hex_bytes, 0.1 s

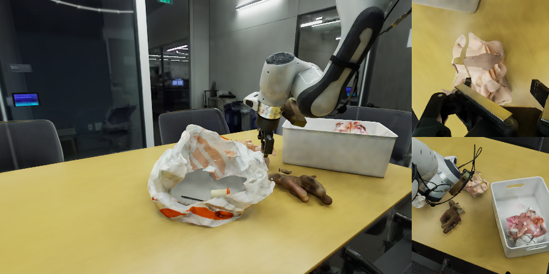R 207 250 783, 2 88 47, -4 47 -88, 84. Camera 351, 0 26 97, 100 0 0

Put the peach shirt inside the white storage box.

80080382A800800800014
